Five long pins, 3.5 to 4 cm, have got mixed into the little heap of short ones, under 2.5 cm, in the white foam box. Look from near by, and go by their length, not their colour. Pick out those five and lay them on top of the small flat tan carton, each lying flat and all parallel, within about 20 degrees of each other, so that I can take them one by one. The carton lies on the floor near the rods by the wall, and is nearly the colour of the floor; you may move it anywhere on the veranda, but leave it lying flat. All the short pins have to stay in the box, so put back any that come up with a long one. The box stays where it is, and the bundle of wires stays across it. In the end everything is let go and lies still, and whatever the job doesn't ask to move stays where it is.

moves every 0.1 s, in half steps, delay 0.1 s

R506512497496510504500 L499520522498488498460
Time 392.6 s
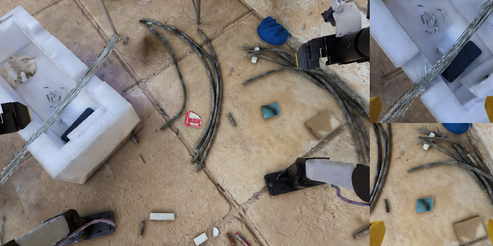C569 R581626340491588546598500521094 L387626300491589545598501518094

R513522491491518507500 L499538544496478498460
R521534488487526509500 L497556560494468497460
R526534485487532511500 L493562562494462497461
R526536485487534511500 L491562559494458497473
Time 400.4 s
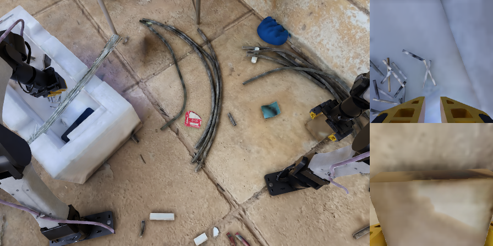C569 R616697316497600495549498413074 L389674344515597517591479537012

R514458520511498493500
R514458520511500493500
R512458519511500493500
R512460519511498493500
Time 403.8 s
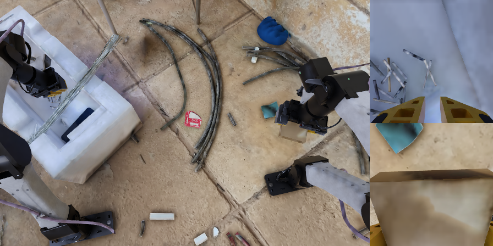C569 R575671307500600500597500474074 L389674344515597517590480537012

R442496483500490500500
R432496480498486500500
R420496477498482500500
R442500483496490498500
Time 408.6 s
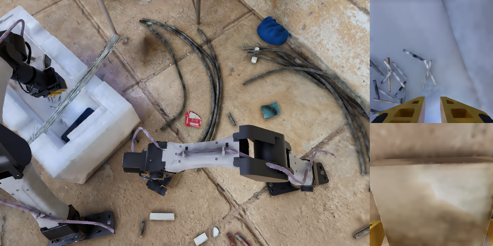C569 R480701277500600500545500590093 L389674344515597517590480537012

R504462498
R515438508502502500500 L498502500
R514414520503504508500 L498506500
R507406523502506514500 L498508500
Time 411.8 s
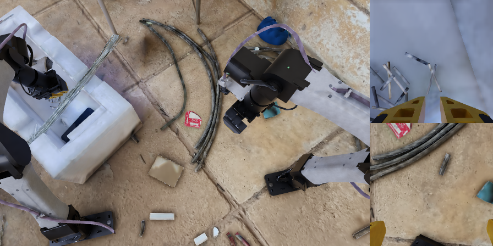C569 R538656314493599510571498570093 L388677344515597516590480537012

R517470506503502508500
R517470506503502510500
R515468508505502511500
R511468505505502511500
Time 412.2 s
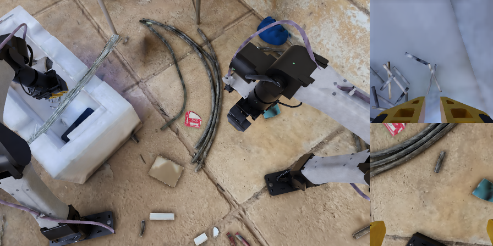C569 R541655315493599510572498570093 L388677344515597516590480537012

R506470503505500511500
R502470500505500511500
R502472500505500511500
R502470500505502511500
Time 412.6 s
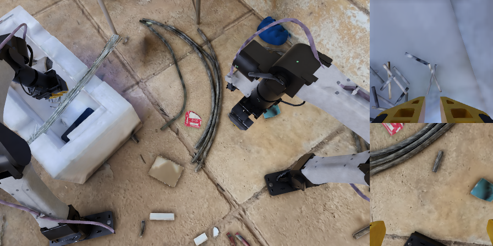C569 R542655315493599509571499570093 L388677344515597516590480537012

R502470500505502509500
R498474502505502509500
R498484502503502506500
R500494500
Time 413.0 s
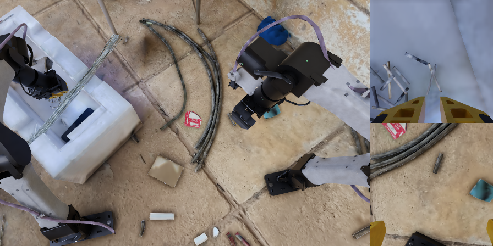C569 R542652315489599512572500570093 L388677344515597516590480537012

hold
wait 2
L500502500
L500502498
L500508498498500500500
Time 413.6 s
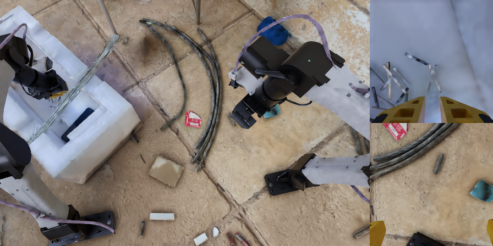C569 R542651315488599512572500570093 L388678344515597516590480537012

L500510498496500498500
L500514500
L500520500494500497500
L500522498494500497500
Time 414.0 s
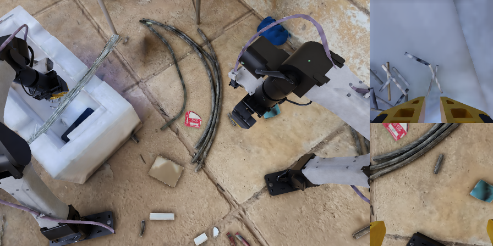C569 R542651315488599512572500570093 L388679344515598515590480538012

L500522498494500497500
L500520498494500497500
L500522498494500497500
L500520500
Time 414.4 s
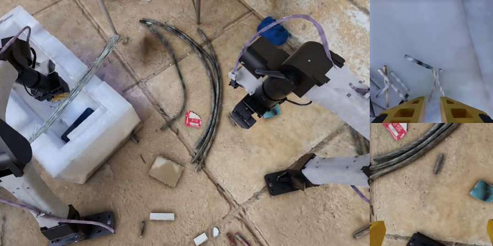C569 R542651315488599512572500570093 L388681344516598513590480538012

L500514500
L500512500
L500510500
L500510500
L500512500
L500510500
L500510500
L500510500
L500510500496500500489
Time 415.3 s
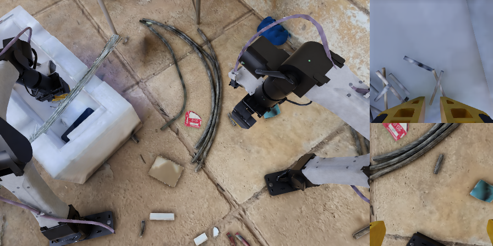C569 R542651315488599512572500570093 L389682344516598513590480538012

L500510500496500500489
L500508500
L502508500
L502508500
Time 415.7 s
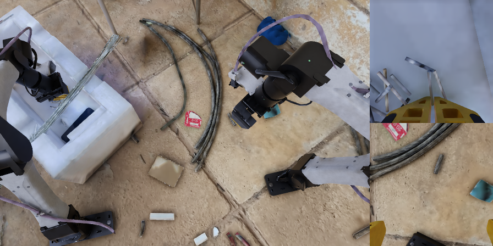C569 R542651315488599512572500570093 L388682343516598512590480538001

L502508500
L502508500
L502486502504502500500
L500466504510502503500
L500442504516502504500
L500420504519500506500
L500386504529500507500
L500356502537500510500
L508338497539500511500
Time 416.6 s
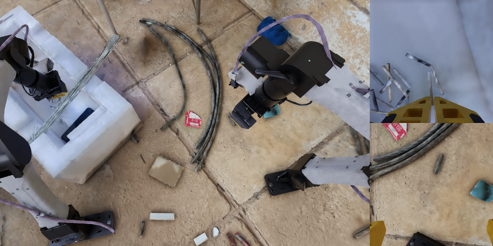C569 R542651315488599512572500570093 L388674344514597519591479536001

L515336492537500510500
L526352481525500507500
L535362478519500506500
L530392487518498504500
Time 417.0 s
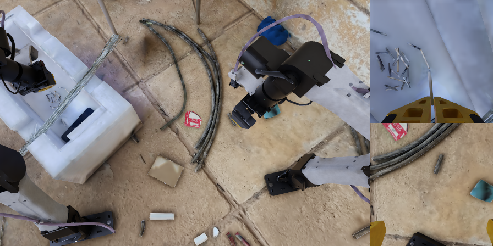C569 R542651315488599512572500570093 L390657341512595528591478534001

L519420496518498504500
L508442497514496504500
L505450494512496503500
L505450494512498503500
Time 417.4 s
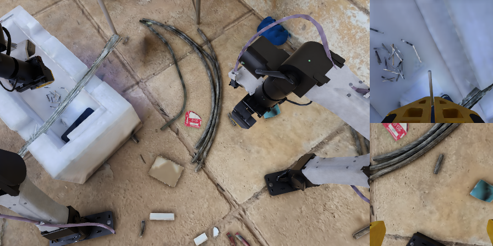C569 R542651315488599512572500570093 L392653341512595530591478534001

L504450496511498505500
L504454496511498505500
L504468498510498503500
L500486498
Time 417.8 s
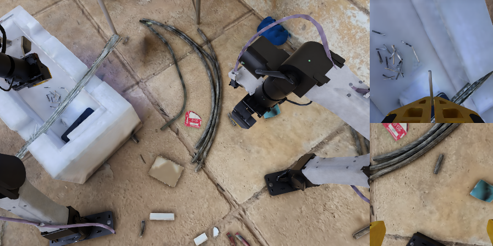C569 R542651315488599512572500570093 L393646341510593535592477533001

hold
L498508502
L498508502
L498508502
L500508500
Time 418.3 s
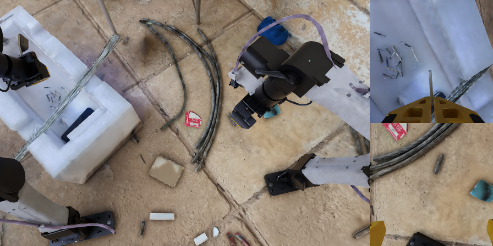C569 R542651315488599512572500570093 L393646341510593536591477533001

L500508500
L500508500
L500508498
L500508498
L500508498
L500506500
L500504500
